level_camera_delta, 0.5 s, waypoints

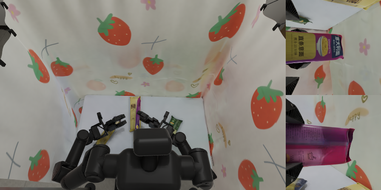R -29 1155 471, -85 1 53, 1 100 0, 77. L -101 1150 446, 88 0 47, 0 -100 0, 108. Camera 1333, 1 88 48, 100 -1 0

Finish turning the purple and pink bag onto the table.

R500497502500500501483 L560501496500500499500
